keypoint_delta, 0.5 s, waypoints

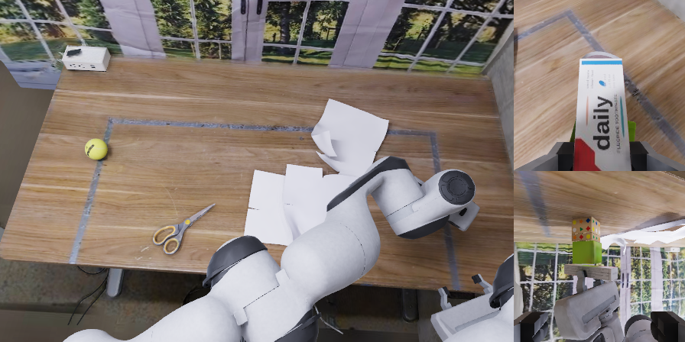R 484 988 179, -32 0 95, -95 0 -32, 77. L 442 992 388, 19 95 25, 78 0 -62, 34. Camera 1128, 0 90 44, 100 0 0

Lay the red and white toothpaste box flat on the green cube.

R500500500505500501496500498 L500506500500499506507499500
